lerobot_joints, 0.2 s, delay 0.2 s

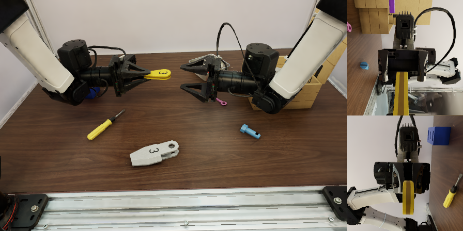R joints 41 117 43 76 -36 90, 296 -16 139, 23 97 1, 2 1 -100, 55. L joints -24 118 45 74 66 -90, 318 92 137, 0 -100 1, 0 1 100, 12. Camera -215 10 454, 75 1 -66, -1 -100 -3
{"right_j1.pos": 40.7, "right_j2.pos": 117.0, "right_j3.pos": 42.8, "right_j4.pos": 76.0, "right_j5.pos": -36.2, "right_j6.pos": 90.5, "right_grip.pos": 63, "left_j1.pos": -23.8, "left_j2.pos": 117.9, "left_j3.pos": 44.9, "left_j4.pos": 73.7, "left_j5.pos": 66.3, "left_j6.pos": -90.2, "left_grip.pos": 13}

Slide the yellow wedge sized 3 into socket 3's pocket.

{"right_j1.pos": 44.0, "right_j2.pos": 121.2, "right_j3.pos": 52.0, "right_j4.pos": 70.0, "right_j5.pos": -31.2, "right_j6.pos": 89.7, "right_grip.pos": 63, "left_j1.pos": -23.8, "left_j2.pos": 117.9, "left_j3.pos": 44.9, "left_j4.pos": 73.7, "left_j5.pos": 66.3, "left_j6.pos": -90.2, "left_grip.pos": 0}
